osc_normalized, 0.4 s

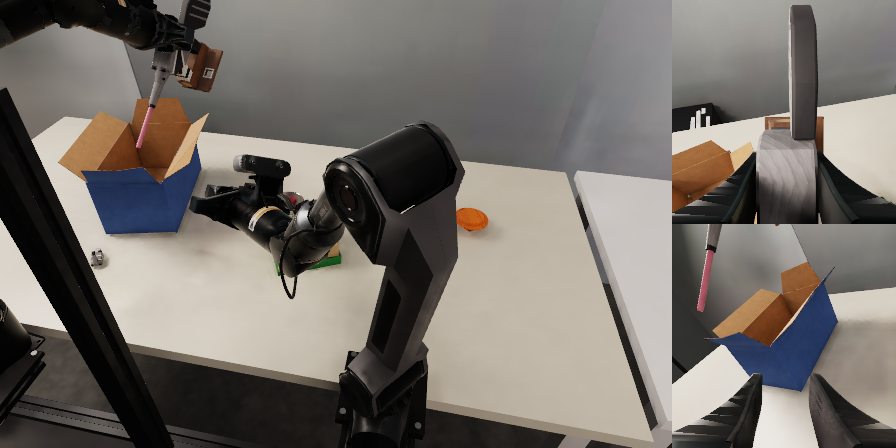R 242 1 188, 62 76 -17, 63 -62 -47, 32. L 399 120 371, 83 -17 -53, -20 -98 0, 34. Camera -316 -294 630, 75 15 -64, 20 -98 1

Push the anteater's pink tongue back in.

[-0.059, 0.230, 0.110, 0.159, 0.063, 0.050, 0.37, 0.000, 0.000, 0.000, 0.000, 0.000, 0.000, 1.00]
